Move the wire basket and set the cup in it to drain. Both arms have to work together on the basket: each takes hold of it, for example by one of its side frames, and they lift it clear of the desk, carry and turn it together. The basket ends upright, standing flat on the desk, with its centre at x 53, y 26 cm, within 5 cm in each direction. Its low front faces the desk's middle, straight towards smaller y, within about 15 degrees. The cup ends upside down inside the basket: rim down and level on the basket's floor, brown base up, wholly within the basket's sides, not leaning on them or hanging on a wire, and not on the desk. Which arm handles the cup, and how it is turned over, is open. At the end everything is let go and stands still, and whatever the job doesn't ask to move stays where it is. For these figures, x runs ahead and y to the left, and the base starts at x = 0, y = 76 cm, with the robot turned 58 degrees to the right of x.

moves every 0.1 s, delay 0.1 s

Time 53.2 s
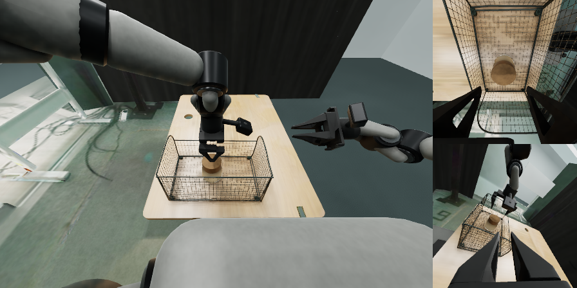C546 R551567328401515508499450587022e616519258 L497589331500600502500502400085e445495281

L499476499
L500489500e496498496
L500497499e496502500
hold
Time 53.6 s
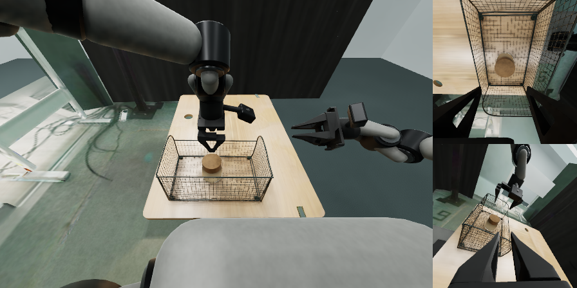C546 R551567328401515508499450587022e616519258 L497581332499600504500504400085e445491276

hold
hold
hold
hold
hold
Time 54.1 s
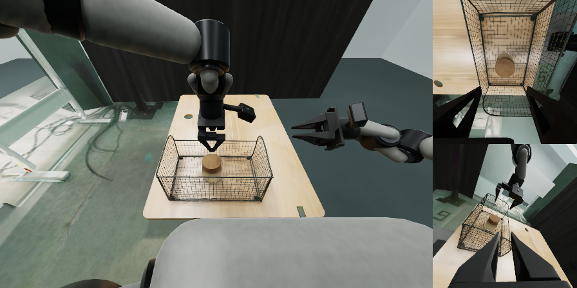C546 R551567328401515508499450587022e616519258 L497580332500600503500503400085e445491277

hold
hold
hold
hold
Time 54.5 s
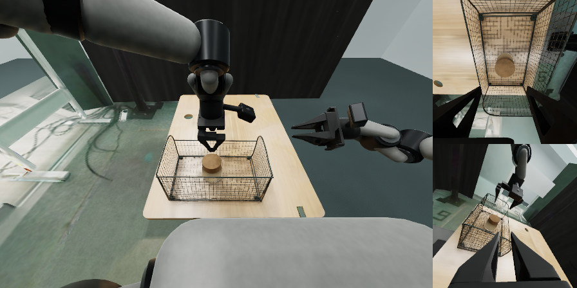C546 R551567328401515508499450587022e616519258 L497580332500600503500503400085e445491276

hold
hold
hold
hold
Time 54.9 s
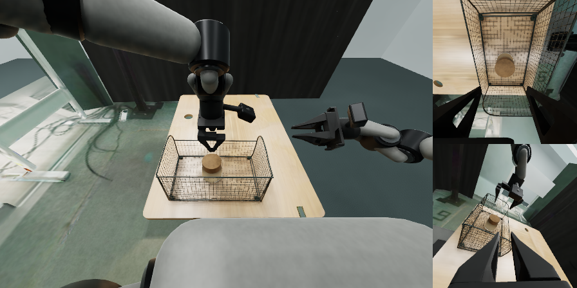C546 R551567328401515508499450587022e616519258 L497580332500600503500503400085e445491276

hold
hold
hold
hold
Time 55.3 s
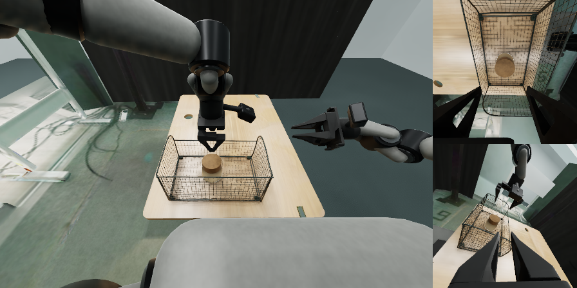C546 R551567328401515508499450587022e616519258 L497580332500600503500503400085e445491276

done
